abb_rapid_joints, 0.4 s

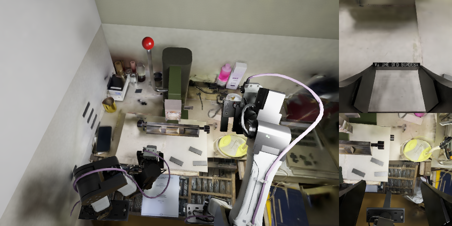R joints -14 74 109 -80 -10 -10, 257 -271 377, 71 0 -70, -1 -100 0, 87. L joints -60 98 14 58 -52 -24, 258 36 41, 96 -8 -27, -7 -100 4, 70. Camera -83 -37 947, 54 0 -84, 4 -100 2
T_ROB_R: MoveAbsJ [-14.2,74.0,108.7,-80.2,-9.9,-10.0], vmax, fine, tool0;
T_ROB_R: g_MoveTo 87.0;
T_ROB_L: MoveAbsJ [-59.8,98.4,13.9,58.2,-52.3,-23.8], vmax, fine, tool0;
T_ROB_L: g_MoveTo 69.6;

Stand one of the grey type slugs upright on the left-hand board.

T_ROB_L: MoveAbsJ [-59.4,103.9,15.8,58.6,-52.1,-23.9], vmax, fine, tool0;
T_ROB_L: g_MoveTo 59.0;
